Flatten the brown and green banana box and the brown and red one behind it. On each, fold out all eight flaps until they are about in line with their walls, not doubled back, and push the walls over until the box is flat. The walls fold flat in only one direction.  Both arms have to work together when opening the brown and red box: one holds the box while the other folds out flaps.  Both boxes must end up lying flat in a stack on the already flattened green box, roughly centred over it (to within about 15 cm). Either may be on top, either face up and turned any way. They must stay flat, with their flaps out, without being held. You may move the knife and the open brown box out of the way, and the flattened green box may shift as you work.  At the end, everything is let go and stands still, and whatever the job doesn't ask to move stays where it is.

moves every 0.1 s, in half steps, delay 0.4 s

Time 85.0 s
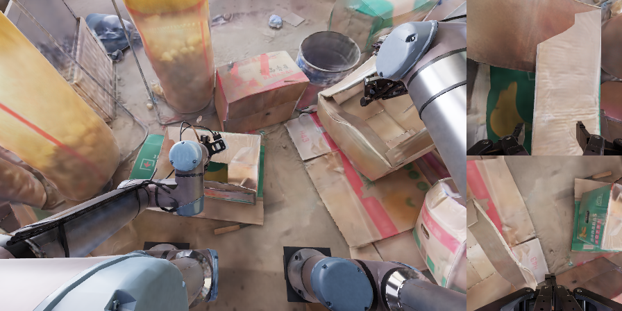C565 R593614344486598515401485506000 L471679332504590544510456589070

hold
hold
L502510506
L503520513
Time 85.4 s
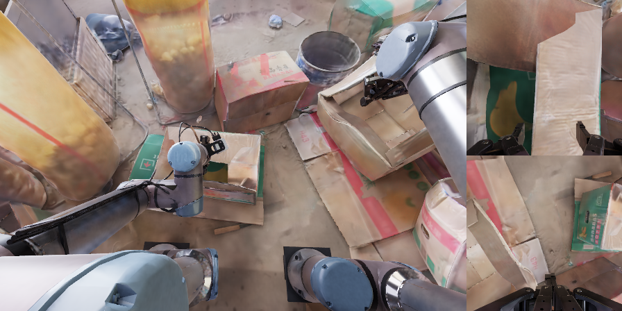C565 R593614344486598515401485506000 L471679332505590544510456589070

L505530517
L506536522
L506530519
L506532519
L507532520
L506536522500502500500
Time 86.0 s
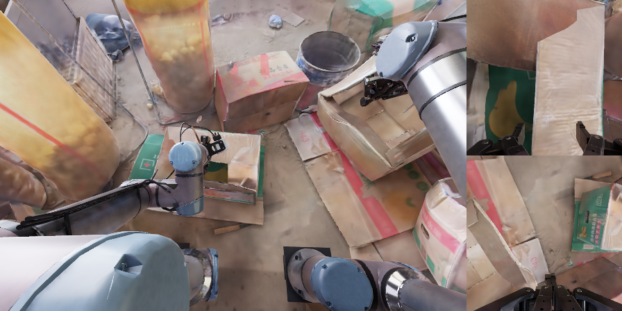C565 R593614344486598515401485506000 L472682334505590544510456589070

L507538523
L504532520
L506518522
L505504524
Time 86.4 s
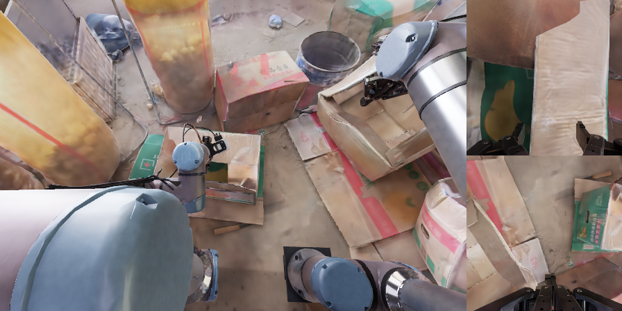C565 R593614344486598515401485506000 L472686336505590544510456589070

L504486523503500500500
L504472520506500500500
L503462516508500501500
L502454514510500499500
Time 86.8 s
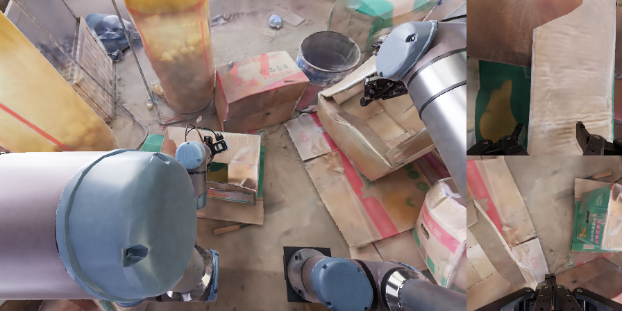C565 R593614344486598515401485506000 L473690338505590543511456589070

L501450513513500499500
L501448513513500499500
L502448511513500499500
L502448511513500499500
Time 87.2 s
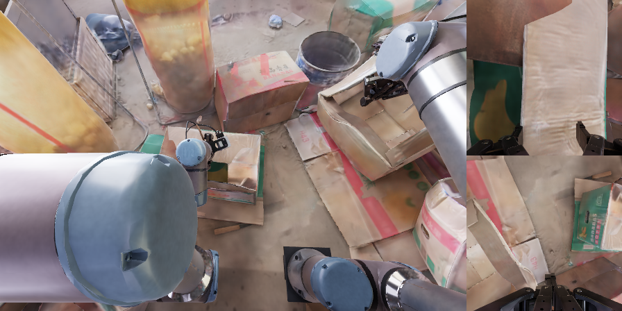C565 R593614344486598515401485506000 L473687340505589545511454588070

L502448511511500498500
L502448511511500498500
L503448513511500498500
L502448514513500497500
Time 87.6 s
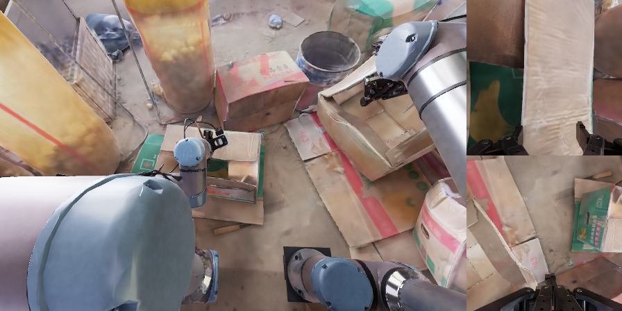C565 R593614344486598515401485506000 L473681342506587550511450586070

L502448514514500498500
L502448517514500498500
L502448517514500498500
L502448517513500499500
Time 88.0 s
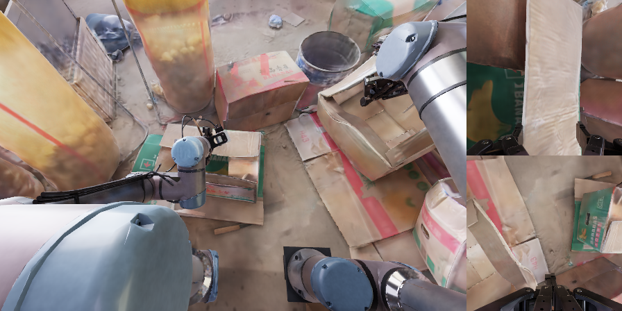C565 R593614344486598515401485506000 L474675343506584554511446583070

L502448517511500498500
L502448517511500498500
L501460513509500498460
L501472510507498499460
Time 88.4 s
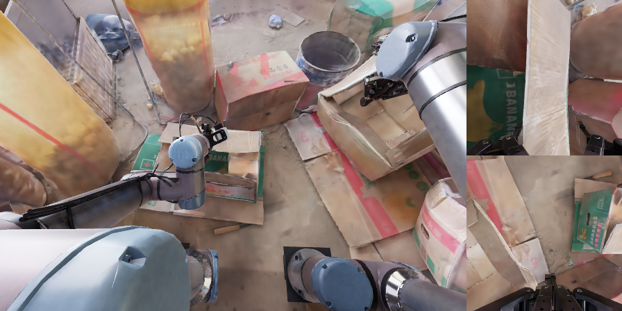C565 R593614344486598515401485506000 L474669345507581558511441580070

L501482507504498499460
L501490504
L500492503503500500460
L500494503503500500460
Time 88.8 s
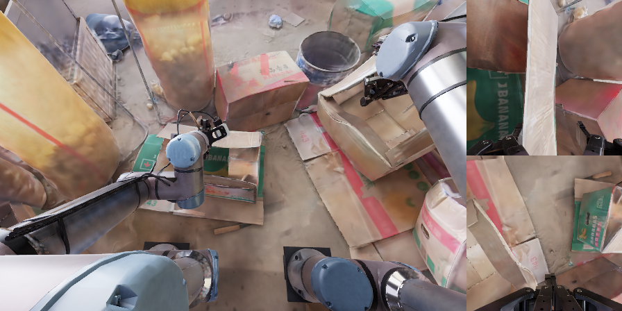C565 R593614344486598515401485506000 L474664346508579561510438578070

L500496503501500502470
L500498500500500500470
L500500500500500500483
L500500500500500500495
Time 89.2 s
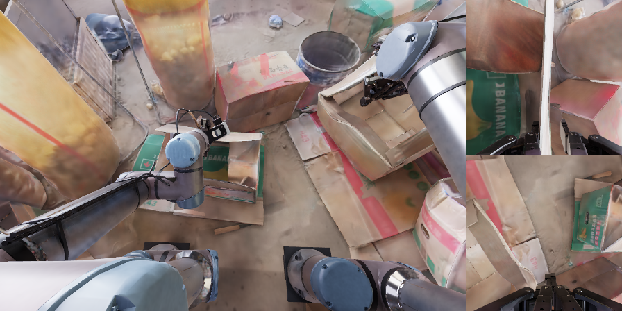C565 R593614344486598515401485506000 L474663347508578562510437577030

L500500500500500500495
L500500500500500500495
hold
hold
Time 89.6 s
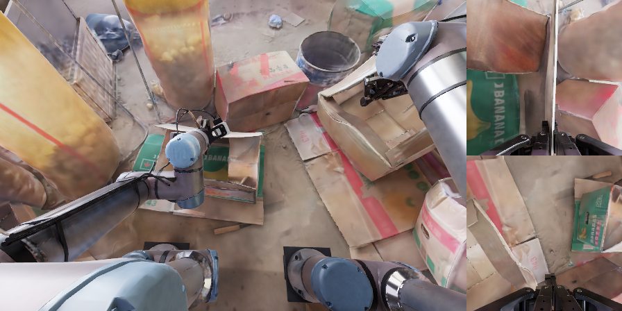C565 R593614344486598515401485506000 L474663347507578563510437577006

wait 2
L502494509487500501495
L502486517476500503495
L503484519473500502495
L503480524464500505495
L504478529461500505495
L504482526464500505495
L504482529461500505495
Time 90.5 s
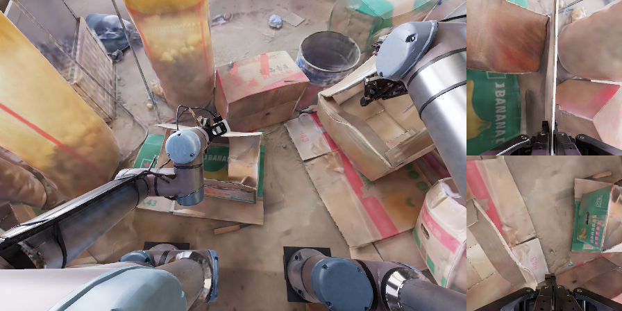C565 R593614344486598515401485506000 L474662348507581558510441580006

L505482530459500504495
L504486526464500505495
L504488529460500506495
L504488531457500506495
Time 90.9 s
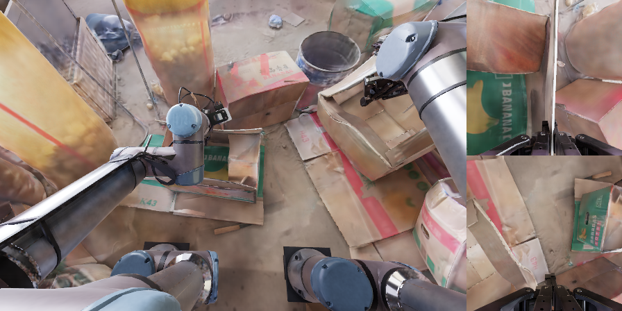C565 R593614344486598515401485506000 L475659352506589545511454588006

L504492529463500506495
L504492531460500506495
L505494533459500504495
L504496529464500505495
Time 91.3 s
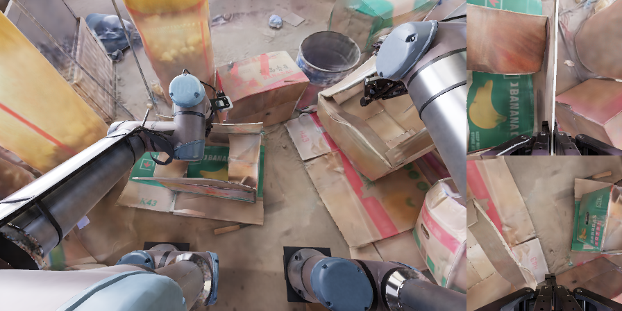C565 R593614344486598515401485506000 L475657355504595530512469594006

L504496531461500505495
L505498533459500504495
L505498530464500505495
L503500521471500504535
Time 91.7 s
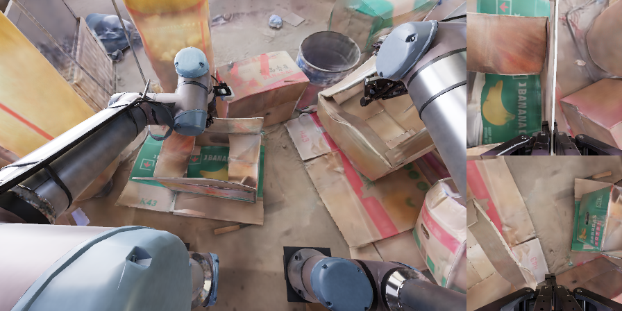C565 R593614344486598515401485506000 L476656359502599514513486598005

L502500514481500503535
L501502507490500501535
L500502503496500501535
L500504500497500500522
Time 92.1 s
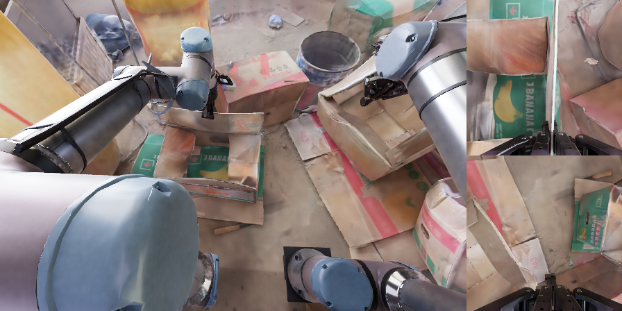C565 R593614344486598515401485506000 L476656363500600499513501599005

L500504500498500501506
hold
hold
hold
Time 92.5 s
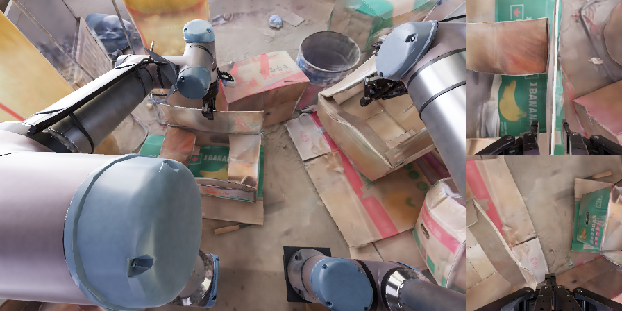C565 R593614344486598515401485506000 L476656364499600495513505599041

hold
hold
hold
hold
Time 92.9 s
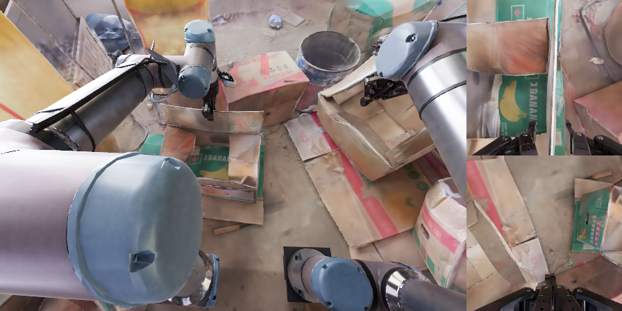C565 R593614344486598515401485506000 L476656364499600495513505599040

L500486500500500500510
L500474500500500500510
L500464500500500500510
L501454502502500499510
L501450502
L500448503
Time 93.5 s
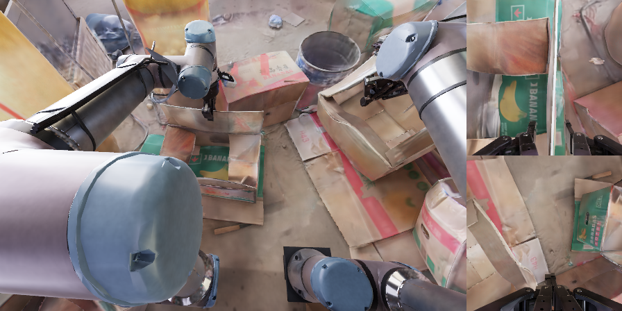C565 R593614344486598515401485506000 L476656364499600494513506599040

L500446503
L500454503
L499458493499500493500
L500460484499502487500
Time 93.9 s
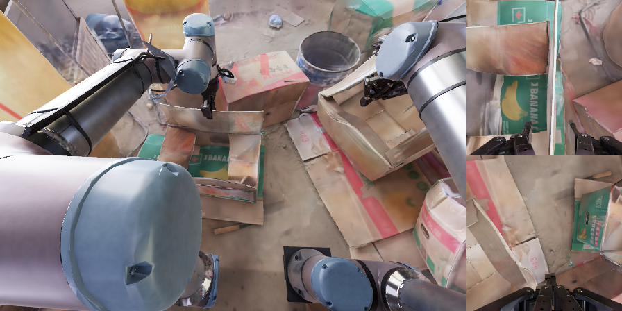C565 R593614344486598515401485506000 L476651364499600495513505599050

L500462476500504482500
L499466474500504482500
L498476467499504477500
L498484462498506473500
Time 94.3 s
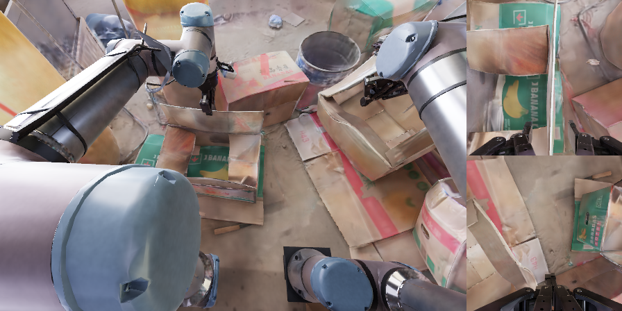C565 R593614344486598515401485506000 L476646364500600495513505599050

L499492456499506469500
L498496459499506472500
L499500456499506472460
L499504456499506472460
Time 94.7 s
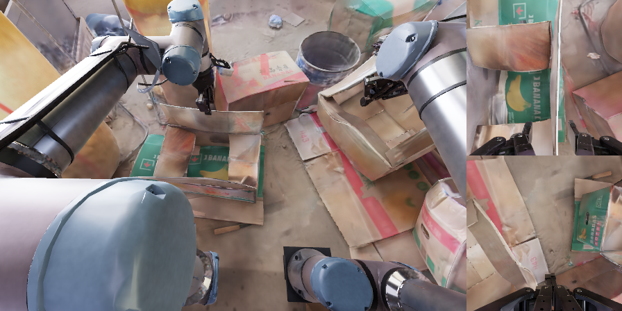C565 R593614344486598515401485506000 L476642361509599494515504599050

L499508453499506472460
L499510453499506472490
L500516457503502476465
L503524460508500482480
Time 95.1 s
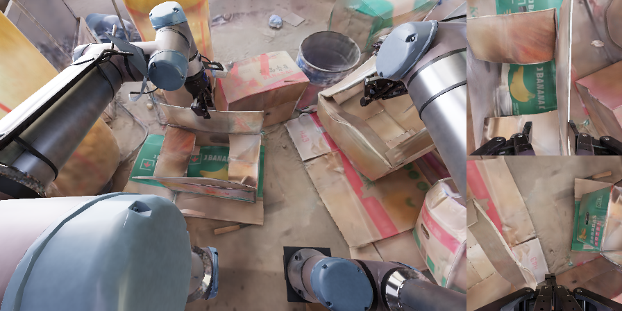C565 R593614344486598515401485506000 L476642356520598493518503598050

L504530465514496488490
L505534469516494491490
L506536471517494493500
L504530478516494494500
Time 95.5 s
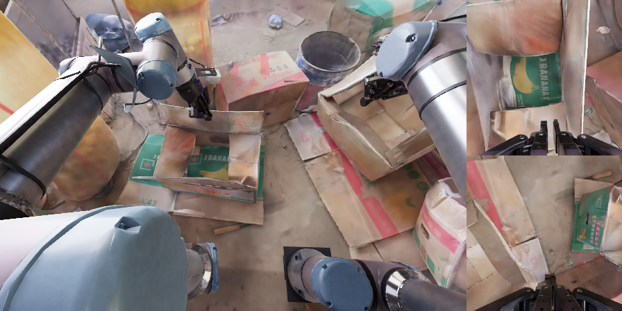C565 R593614344486598515401485506000 L476643350531595493520501598010

L504530478514494495500
L504532478516494497500
L505534475516494497500
L505536475516494497500
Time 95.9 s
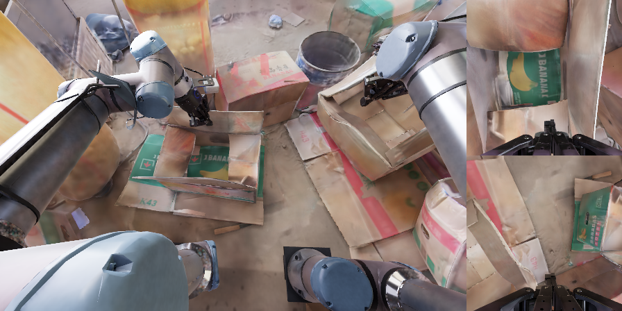C565 R593614344486598515401485506000 L477648347534594500518493598000

L506538473517492495500
L506538473517492495500
L505538475516492497500
L505538475514494495500
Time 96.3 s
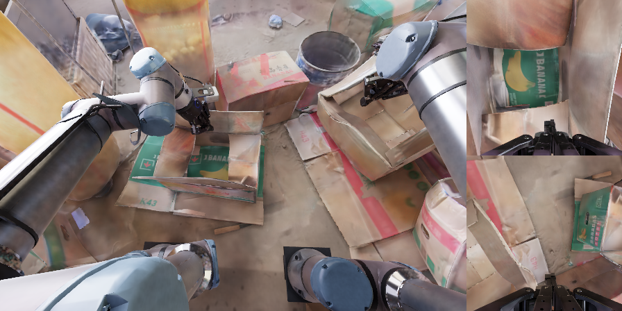C565 R593614344486598515401485506000 L477652344536593507515487598000

L505540475513494497500
L505540475513494497500
L505540475512494495500
L504542478512494495500
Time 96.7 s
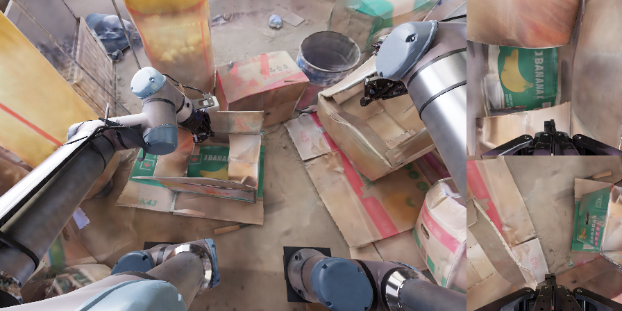C565 R593614344486598515401485506000 L478656341537592514512480597000

L504542478512496495500
L503534482510496496500
L504534480498500494500
L503534479486504493500
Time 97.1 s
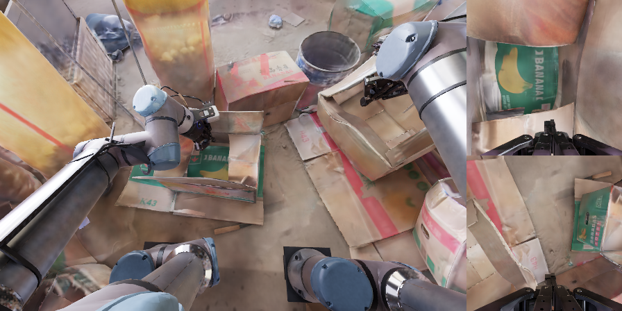C565 R593614344486598515401485506000 L479661338538590520509475596000

L504538478476508491500
L503536479476510491500
L503534482474510491500
L503536482474510491500
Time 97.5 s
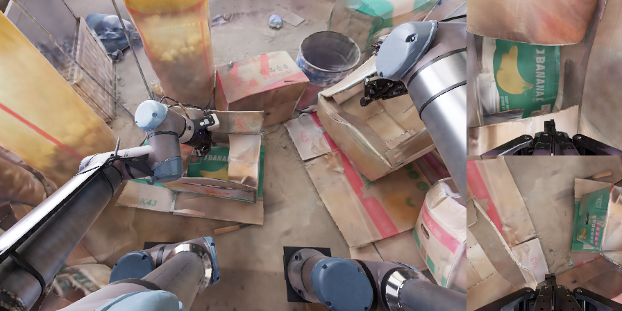C565 R593614344486598515401485506000 L479666336539589522508473596000

L504540480471512491500
L504534483474510491500
L504536483472510490500
L502536485472510490500
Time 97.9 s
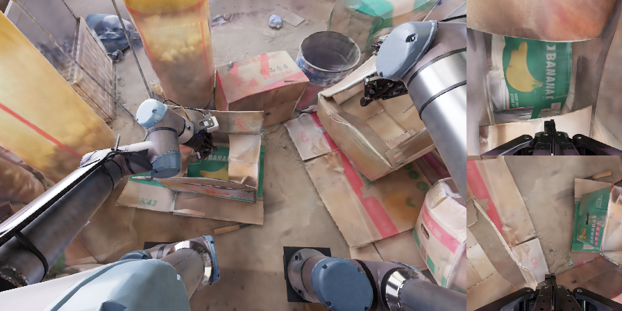C565 R593614344486598515401485506000 L480670333543590511511483598000

L501536483472510490500
L502536485474510491500
L502534485475510490500
L501530486476510491500
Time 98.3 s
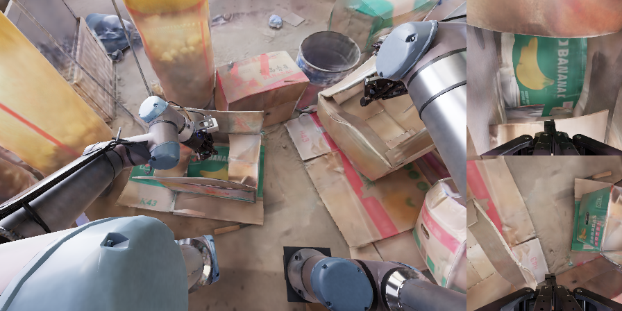C565 R593614344486598515401485506000 L480675331547589499515494599000

L502528487479508492500
L501526489481508493500
L502524490482508495500
L501522492483506493500
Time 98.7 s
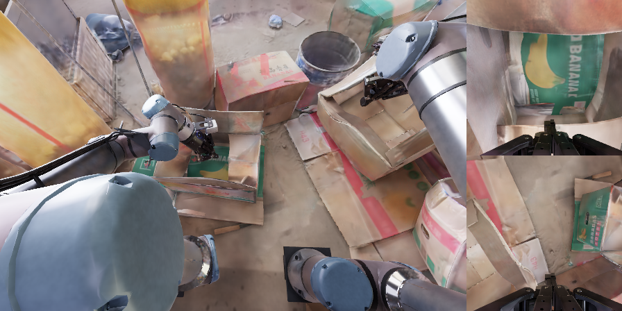C565 R593614344486598515401485506000 L480679329550586487519504598000

L501518492486506496500
L502516493488504495500
L500514494489504496500
L500514494489504496500
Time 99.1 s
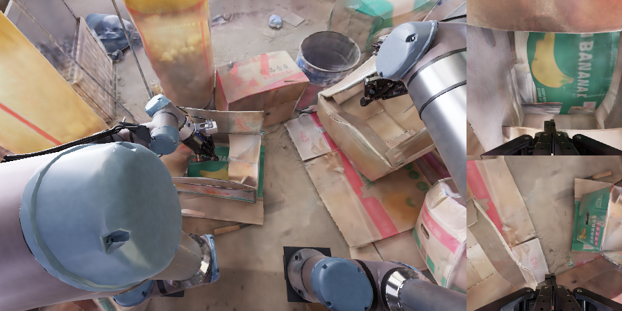C565 R593614344486598515401485506000 L481682327551583479522511597000

L500512494492504497500
L500512494492504497500
L500510494492504497500
L500510497493504498500
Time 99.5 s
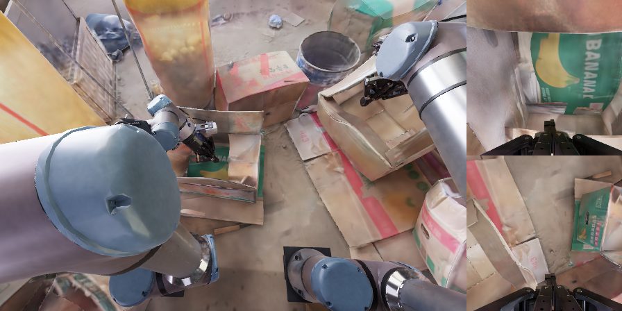C565 R593614344486598515401485506000 L481684327552581473524516596000

L500508497493504498500
L500508497493502498500
L500508497493502498500
L500508497495502497500
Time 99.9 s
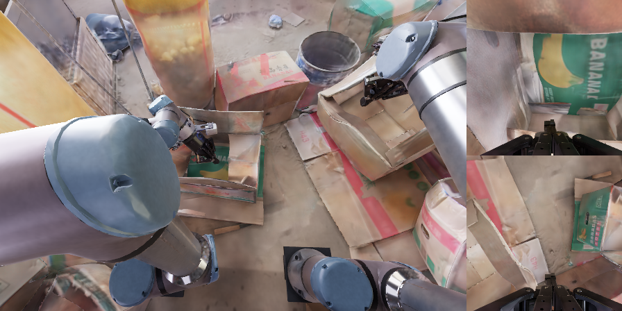C565 R593614344486598515401485506000 L481686326553579470526519595000

L500506497495502497500
L500506497495502497500
L500506497495502497500
L500506497495502497500
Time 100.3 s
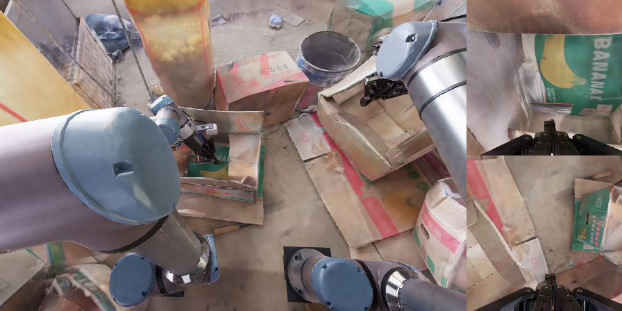C565 R593614344486598515401485506000 L481687325553578467527521594000

L500506497496502498500
L500506497496502498500
L500504500
L500504500
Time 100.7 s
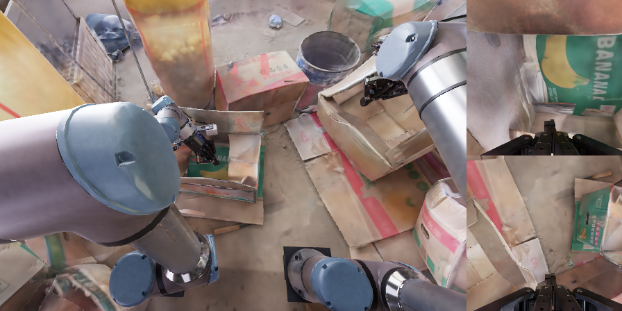C565 R593614344486598515401485506000 L481688325554577465528523593000

hold
hold
hold
hold
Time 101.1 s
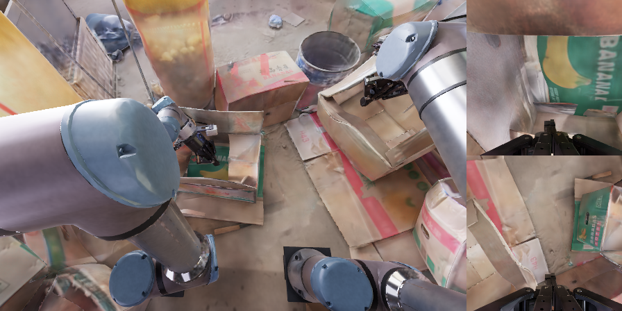C565 R593614344486598515401485506000 L481688325554576463529524593000

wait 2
L501500507
L500500516
L508510515
L516518510
L524526503
L528532499
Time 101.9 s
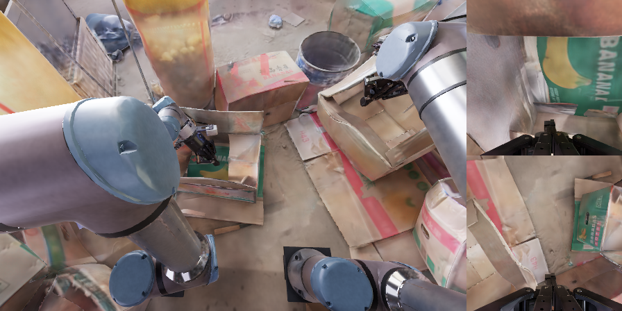C565 R593614344486598515401485506000 L481688325554576463529525592000

L531536496
L527532495
L529532493
L529534493
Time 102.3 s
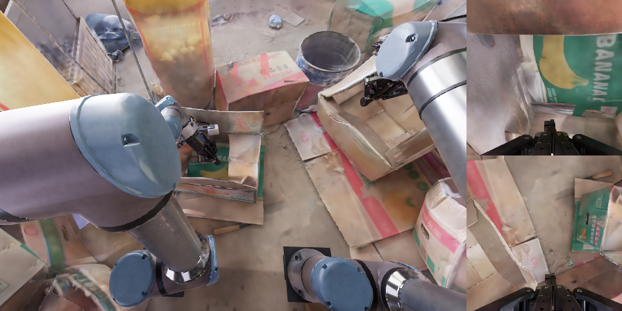C565 R593614344486598515401485506000 L483691326554576463529525592000

L530536492
L530536492
L530538492
L527532492
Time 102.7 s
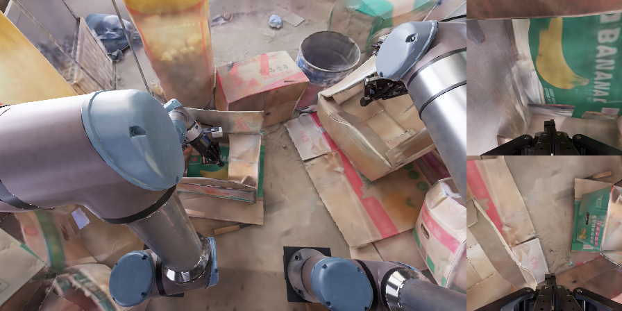C565 R593614344486598515401485506000 L486695326554576463529525592000

L529516493
L533500495
L536488495
L533484495
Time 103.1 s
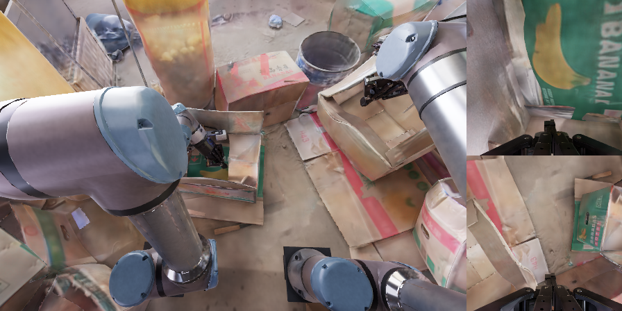C565 R593614344486598515401485506000 L490699325554576463529525592000

L524472497
L514464501
L507456502
L503452503
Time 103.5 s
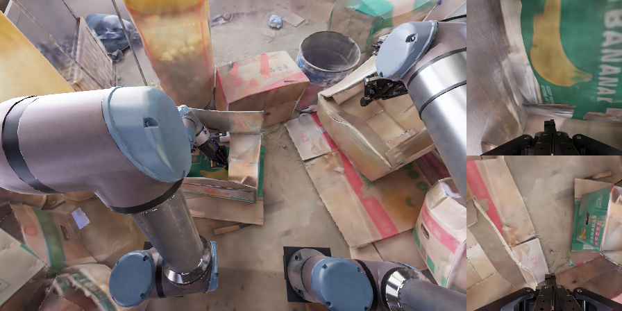C565 R593614344486598515401485506000 L493699324554575463529525592000

L501450504
L500448503
L500448503
L500452503
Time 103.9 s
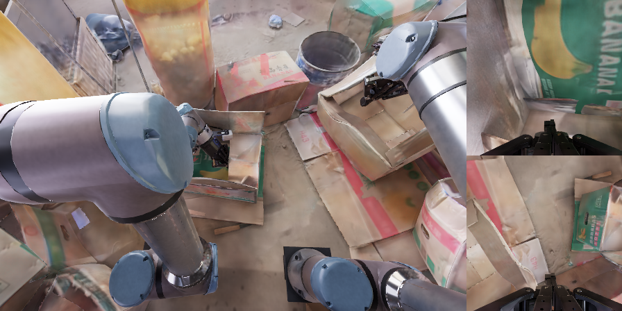C565 R593614344486598515401485506000 L495695324554575463529525592000

L503452503
L507452502
L510452502
L513450502
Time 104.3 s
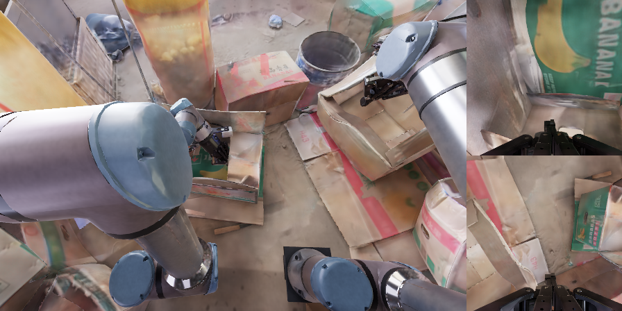C565 R593614344486598515401485506000 L495689325554575463529525592000

L514450501
L514450501
L514450501
L514454501
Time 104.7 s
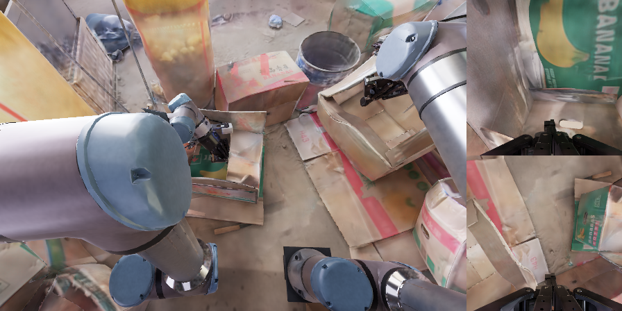C565 R593614344486598515401485506000 L496684325554576463529525592000

L518454500
L521456500
L526456499
L528458499
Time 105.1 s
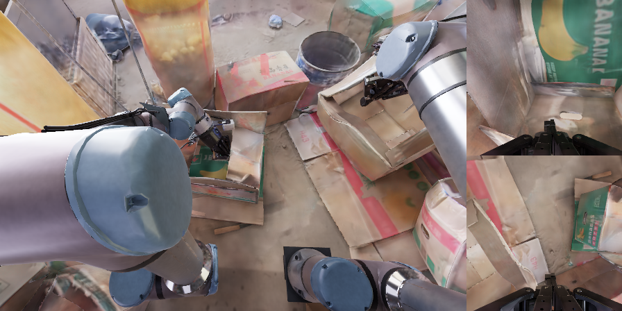C565 R593614344486598515401485506000 L497678325554575463529525592000

L530458498
L530458498
L530458498
L527460498
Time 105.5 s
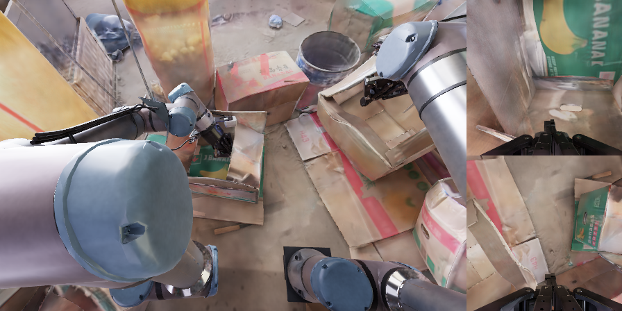C565 R593614344486598515401485506000 L500673325554576463529525592000

L530464498
L534466497
L537468497
L540468497
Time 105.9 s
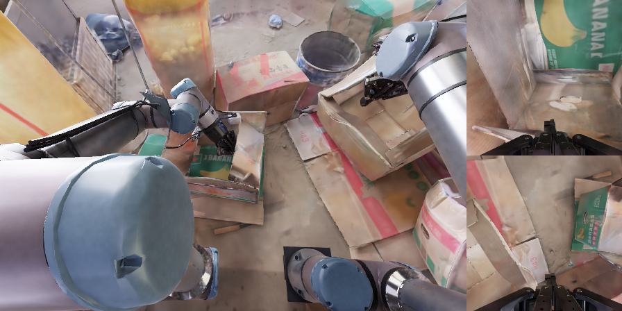C565 R593614344486598515401485506000 L503669324554575463529525592000

L541468496
L541468496
L541468496
L539472495
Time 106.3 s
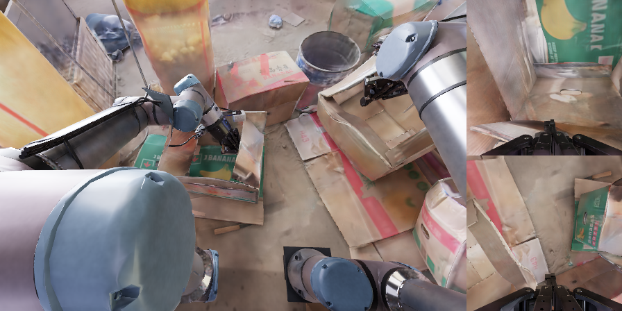C565 R593614344486598515401485506000 L507665324554576463529525592000

L540474497
L541476496
L544478496
L546480495
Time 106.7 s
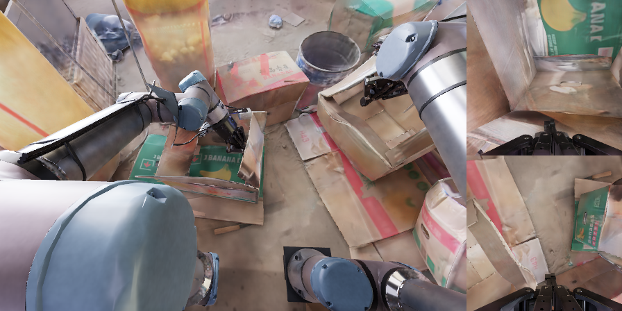C565 R593614344486598515401485506000 L512661323554576463529525592000

L546480495
L547480496
L549480495
L544482496
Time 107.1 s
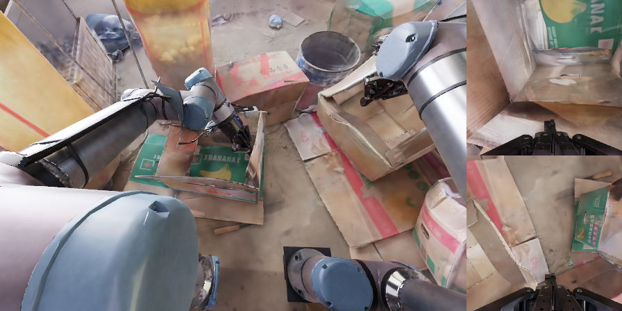C565 R593614344486598515401485506000 L517659323554575462529525592000

L524478497500500503500
L504476502500500506500
L486472505499502508500
L474470507499502511500
